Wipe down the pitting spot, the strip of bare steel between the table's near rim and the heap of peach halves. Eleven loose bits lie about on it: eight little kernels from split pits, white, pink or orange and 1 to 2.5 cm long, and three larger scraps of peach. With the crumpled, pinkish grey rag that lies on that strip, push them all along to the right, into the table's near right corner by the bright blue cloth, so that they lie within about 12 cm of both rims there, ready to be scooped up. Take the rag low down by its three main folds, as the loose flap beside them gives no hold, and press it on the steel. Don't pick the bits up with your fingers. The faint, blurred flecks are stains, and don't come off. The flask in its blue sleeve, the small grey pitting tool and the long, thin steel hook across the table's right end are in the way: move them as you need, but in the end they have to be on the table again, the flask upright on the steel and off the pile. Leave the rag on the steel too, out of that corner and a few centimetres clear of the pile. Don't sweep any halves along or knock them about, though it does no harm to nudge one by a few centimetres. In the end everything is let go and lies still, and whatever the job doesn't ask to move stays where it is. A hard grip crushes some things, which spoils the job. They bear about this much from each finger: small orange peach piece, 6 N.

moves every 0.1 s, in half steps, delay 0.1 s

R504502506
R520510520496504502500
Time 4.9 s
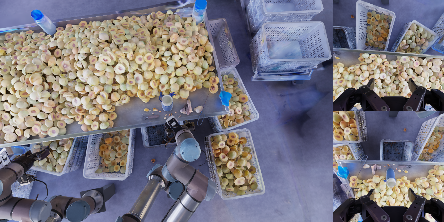C577 R512736290491588547401499483087 L331734256491587549402501480087

R544522542490510503500
R572540570484516505500
R603560598478524506500
R627586622474528506500
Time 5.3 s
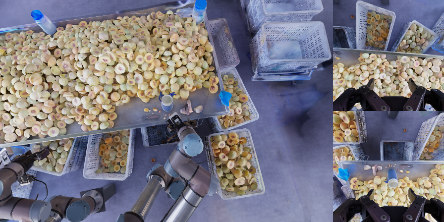C577 R517740296491590544401496487087 L331734256491587549402501480087

R648616642468534507500
R662648655466538507500
R627624622472530506500
R631648625470532505500
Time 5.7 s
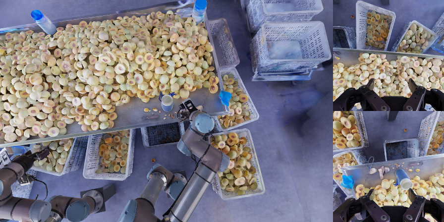C577 R535754313494594533400493502087 L331734256491587549402501480087

R635676627470534505500
R607644599476526502500
R613676605474530502500
R613702601472530500500
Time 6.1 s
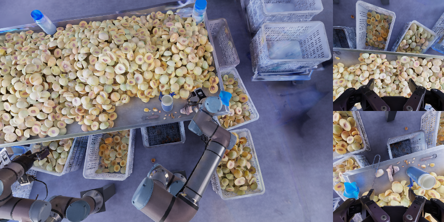C577 R549772326496597522402492515087 L331734256491587549402501480087

R589666579478524500500
R591690579476526498500
R586702571474528498500
R584716565474528498500
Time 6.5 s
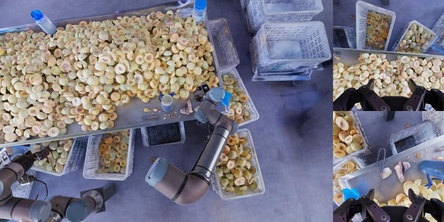C577 R561794336498599512404494527087 L331734256491587549402501480087

R575712556476526498500
R562688543480522498500
R545644530484516497500
R528596518490510497500
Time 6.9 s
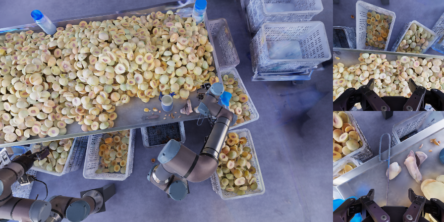C577 R570819343499600503407498537087 L331734256491587549402501480087

R515556511494506499500
R508528505
R504512504
R502506502
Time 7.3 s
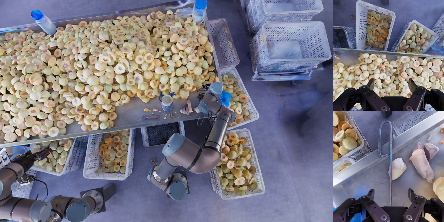C577 R571825344500600500408500540087 L331734256491587549402501480087

hold
hold
hold
hold
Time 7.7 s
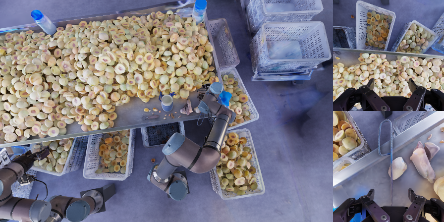C577 R572826344500600500408500540087 L331734256491587549402501480087

L505498508500502500500
L518492527498508500500
L539482557496518502500
L568472597492532505500
L602464636491544507500
L639464675487556507500
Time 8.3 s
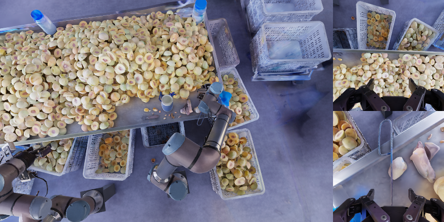C577 R572826344500600500408500540087 L337731264494588548401499488087

L678470708485568509500
L649480668489556507500
L680492686487562507500
L715510699487570509500
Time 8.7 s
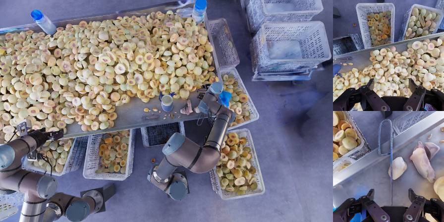C577 R572826344500600500408500540087 L355728286502590543401496514087

L678512662489556507500
L722532680489566507500
L670530630490550505500
L719552650491562507500
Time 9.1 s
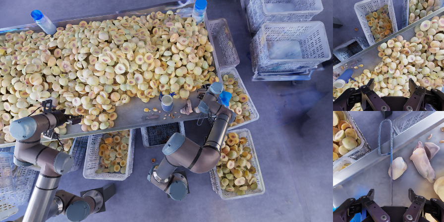C577 R572826344500600500408500540087 L379730308510592537408494539087

L670544610492548505500
L728572629490560505500
L677560597492546505500
L734590611490558505500
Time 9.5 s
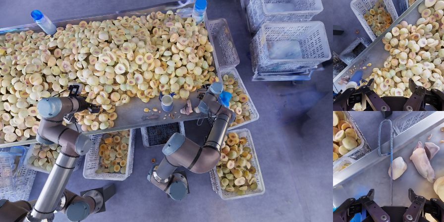C577 R572826344500600500408500540087 L403736323516594531419494559087

L683574581492546505500
L738608588492558505500
L684586565494544502500
L732620567492556503500
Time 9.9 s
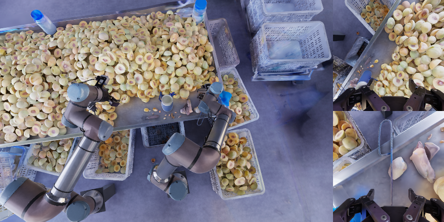C577 R572826344500600500408500540087 L428746334520595524434495575087

L679594547494542502500
L723626545494552502500
L748652535492558503500
L705628523494548502500
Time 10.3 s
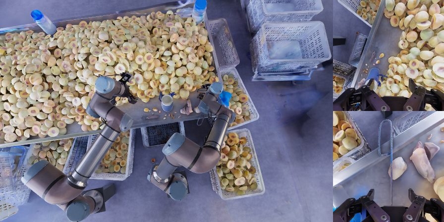C577 R572826344500600500408500540087 L453759340523596517451496587087

L718646512494552502500
L711652500494550502500
L662620496496540500500
L656620489496538500500
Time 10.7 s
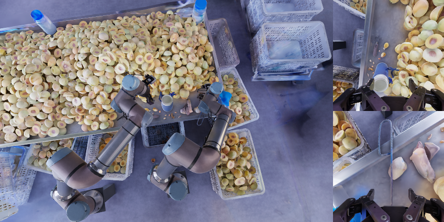C577 R572826344500600500408500540087 L479777342525596509470498596087

L631606485496532500500
L605586485496526500500
L573562490498518500500
L544538492498512500500
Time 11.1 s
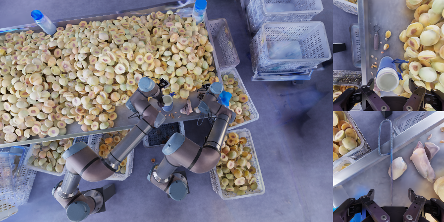C577 R572826344500600500408500540087 L493788340526597505483500598087

L524522496498506500500
L512512497
L506506498
L504504500
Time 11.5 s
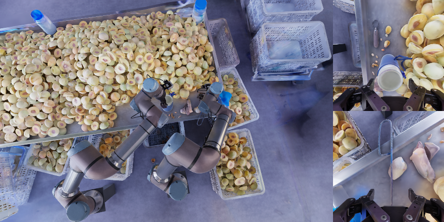C577 R572826344500600500408500540087 L496790340526597504485500599087

hold
hold
hold
hold
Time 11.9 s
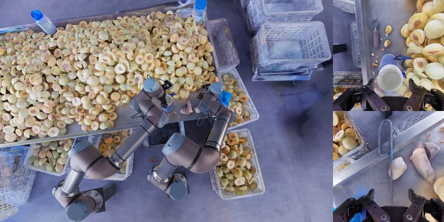C577 R572826344500600500408500540087 L496791340526597503485500599087

hold
L506524499
L518568500
L522592500
L520584498
L514560499
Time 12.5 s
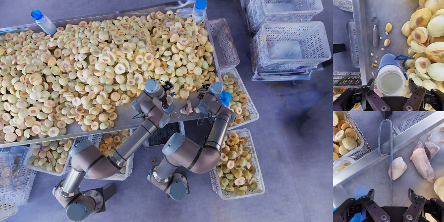C577 R572826344500600500408500540087 L498798340526597503485501599087

L506536499
L502520500
L500510500
L500506500
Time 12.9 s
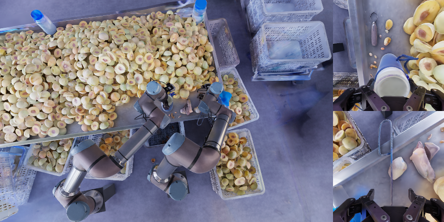C577 R572826344500600500408500540087 L499802340526597503485501599087

hold
hold
hold
hold
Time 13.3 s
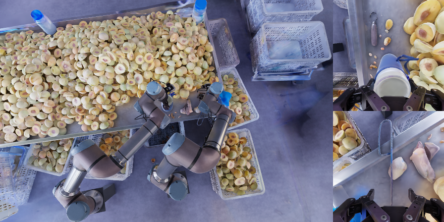C577 R572826344500600500408500540087 L499803340526597503485500599087

hold
R500500500500500500460 L500498500500500500460
R500500500500500500460 L500498500500500500460
R500500500500500500460 L500498500500500500460
hold
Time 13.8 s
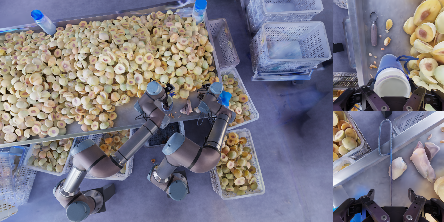C577 R572826344500600500408500540076 L499803340526597503485500599083

R500500500500500500460 L500498500500500500460
R500500500500500500460 L500498500500500500460
R500500500500500500460 L500498500502500500460
R500500500500500500460
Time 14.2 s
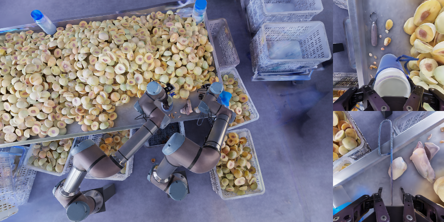C577 R572826344500600500408500540040 L499803340525597503485501599083

R500500500500500500460
R500500500500500500474
R500500500500500500488
R500500500500500500492
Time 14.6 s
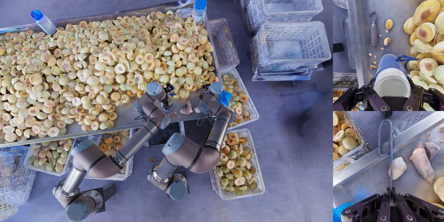C577 R572826344500600500408500540006 L499803339526597504485500599083

R500500500500500500494
R500500500500500500494
R500500500500500500494
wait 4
R510494497500498500494 L500492498
R522488494500494500494 L500484496
R531484491498490500494 L502478496
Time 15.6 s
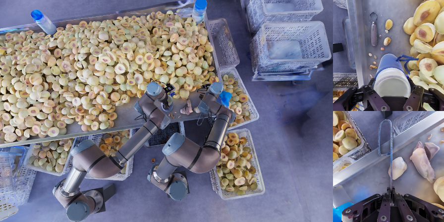C577 R572826344500600500408500540006 L499803339525597504485500599083

R539478489498488500494 L503470494
R541476488498486500494 L505466494
R535478489500488500494 L505470494
R537484489500488500494 L503470492
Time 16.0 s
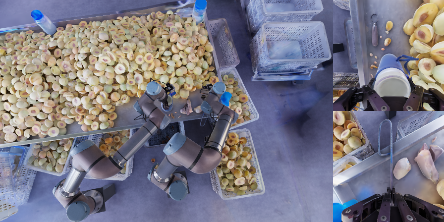C577 R576824342499600499406500535006 L499800339525597504485500599083

R539488489500488500494 L501468492
R543492488500488500494 L501466490
R547494486500486500494 L501462490
R549496486498486500494 L501462488
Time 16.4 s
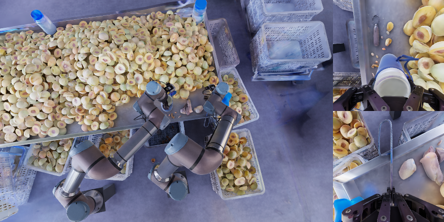C577 R581822341499600499405500530006 L499797338525597504485500599083

R549498486498484500494 L501462488
R545500486498486500494 L501464488
R541500487498486500494 L497460486
R537502489498488500494 L493458485500502500490
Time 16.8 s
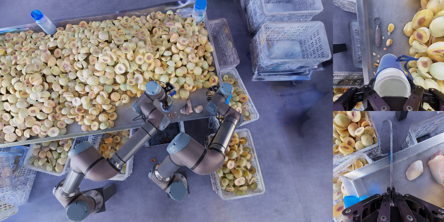C577 R586822339499600498403500524006 L498793337525597504485500599083

R533504489498490500494 L491456483500504500490
R531504489498490500494 L486456481
R531506489500490500494 L486456479500506500490
R531506489500490500494 L486456479
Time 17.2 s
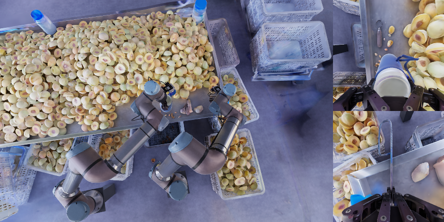C577 R590823338499600497402500520006 L497787335525597504486500599083

R525504492500492500494 L489464483
R518504496 L484468481500508498490
R512506499 L480472480500512498490
R506506499 L474474478500516498490
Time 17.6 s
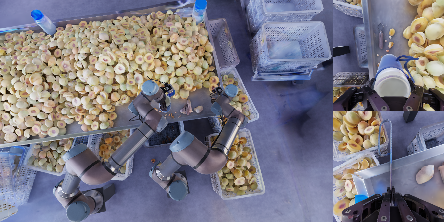C577 R593823337499600497401500517006 L495783333525597503489500599083

R504508500 L470474476500518498490
R504508500 L468474475500520500490
R502508500 L472476478500518500490
R502508500 L472476476500518500490
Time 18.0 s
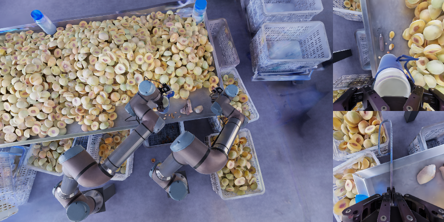C577 R593824337500600498401500516006 L491780330525597501496500600083

R500508500 L472476476500518500490
R500506500 L470476474500518500490
R500506498 L468476475500520498490
R500506498 L470478476500518498490
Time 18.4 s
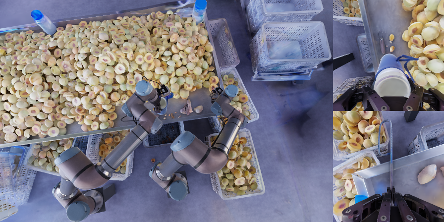C577 R593825337500600498401500516006 L487778327525597499504500600083

R500506498 L470478478500518498490
R500506500 L479484484500512500490
R502506500 L487488487500508500490
R502506500500500500520 L493492493
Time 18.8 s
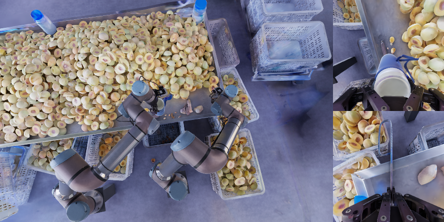C577 R593825337500600498401500516006 L484776325525597498510500599083

R502504500500500500520 L498496494
R500504500500500500520
R500502498500500500520
R500502498500500500512
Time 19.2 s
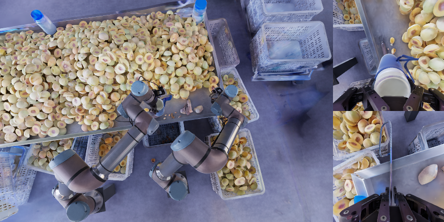C577 R594825337500600498401500516026 L483775325525597497511500599083

hold
hold
hold
hold
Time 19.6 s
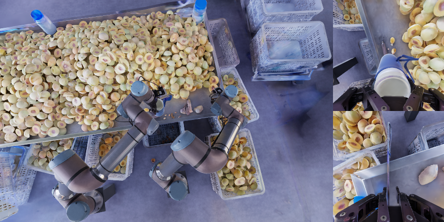C577 R593826337500600498401500516026 L484775324525597497511500599083

hold
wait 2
R498492500500500500519
R496486500500500500519
R494480501500500500519
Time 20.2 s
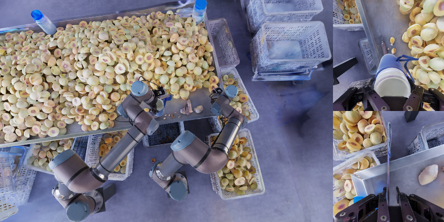C577 R593826337500600498401500516026 L484775324526597497511500599083

R492476501500500500519
R492474501500500500508
R492476501
R492476501
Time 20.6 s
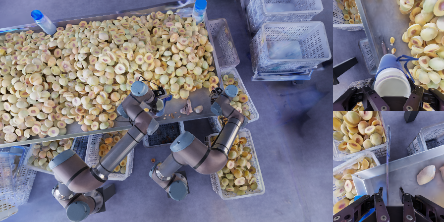C577 R593823337499600497401500516045 L484775324526597497511500599083

R494478501
R494480501
R494482502
R494484502
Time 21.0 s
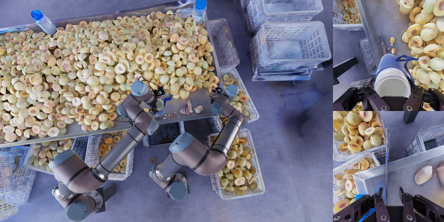C577 R592821336499600497401500516045 L484775324526597497511500599083

R496486502
R496486502
R496486500
R496488500
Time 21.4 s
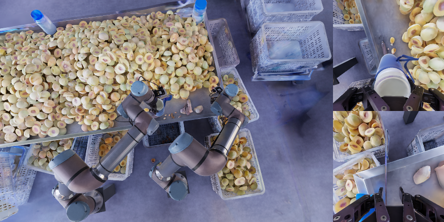C577 R592820336499600497401500516045 L484775324525597497511500599083

R496488500
R496488502
R496488502
R496488502
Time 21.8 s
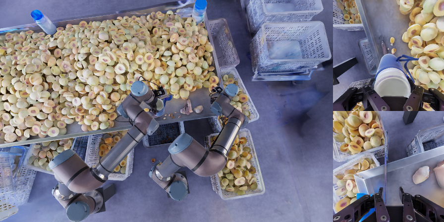C577 R591819336499600497401500516045 L484775324525597497511500599083

R496488502
R496488500
R496488500
R498490500
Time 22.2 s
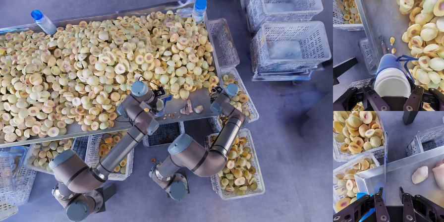C577 R591818336499600497401500516045 L484775324525597497511500599083

R498492502
R498494502
R498494502
R498496502
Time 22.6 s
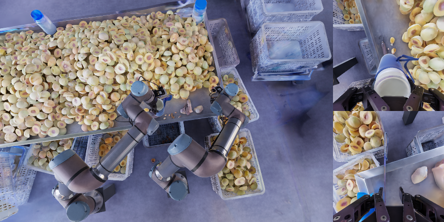C577 R591817336499600497401500516045 L484775324525597497511500599083

hold
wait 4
L480496504
L423488513
L335476520
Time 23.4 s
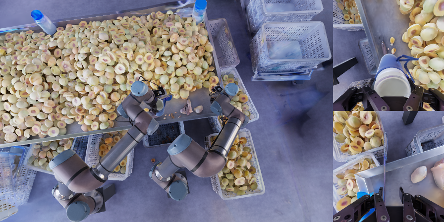C577 R590817337499600497401500516045 L483775325525597497511500599083

L237460518
L266464512
L202462493500500502490
L276472487
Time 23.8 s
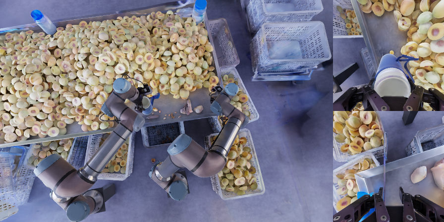C577 R590817337499600497401500516045 L455771327525597497511500599083

L214474462
L280480462
L221484429
L286488440
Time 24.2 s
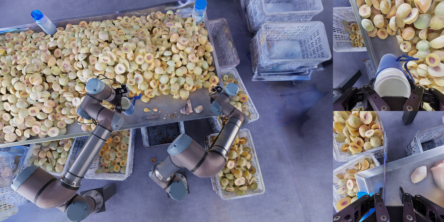C577 R590817337499600498401500516045 L425769324524597497511500599083

L241492403
L305496420
L274502389
L270508369500500498490
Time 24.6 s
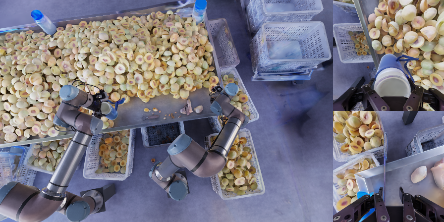C577 R590817337499600498401500516045 L397768314524597497511500599083

L318508391
L334510388
L376510408
L414508433
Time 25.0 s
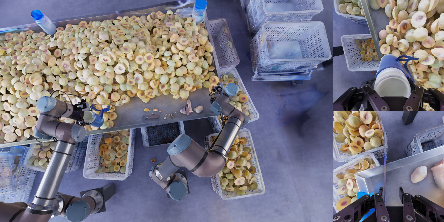C577 R590817337499600498401500516045 L374769301525597497511500599083

L448504456
L472502474
L487500485
L493500493
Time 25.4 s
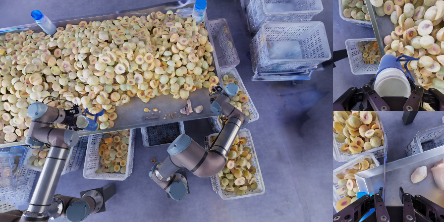C577 R590817337499600498401500516045 L368769296525597497511500599083

L498500494
hold
hold
hold
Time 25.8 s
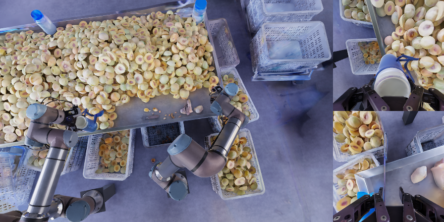C577 R590817337499600497401500516045 L367769295525597497511500599083

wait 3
R498500500
R488500503500504500500
R473500508498508500500
R453502514498514500500
R431502518498518500500
R410502522498524500500
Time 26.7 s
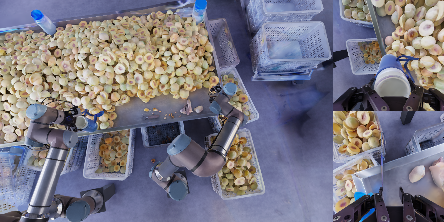C577 R587817338499600497402500520045 L367769295525597497511500599083

R390502523498528500500
R372502525498534498500
R356504524496538498500
R341504523496542498500
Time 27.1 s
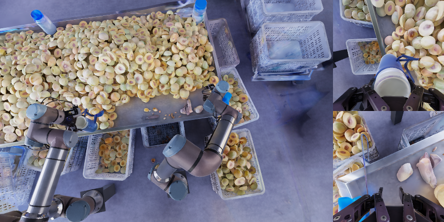C577 R573818340499600496405500532045 L367769295525597497511500599083

R329506518496546498500
R318506513496548498500
R310506506496550496500
R303508499494552497500
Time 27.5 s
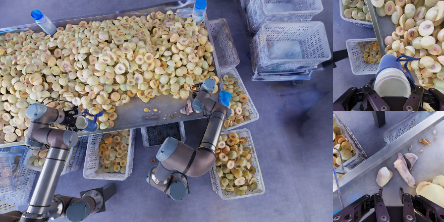C577 R553819342498600494413502550045 L367769295525597497511500599083

R299508491494554495500
R296508483494556495500
R295508473494556495500
R298508465494556495500
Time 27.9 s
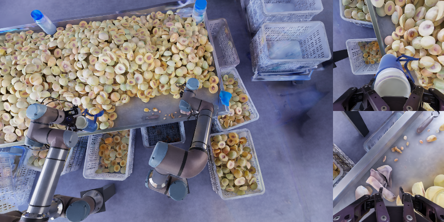C577 R532820342499600491425505566045 L367769295525597497511500599083

R302508457493556493500
R309508448493556493500
R316506441495554490500
R326506436495552490500
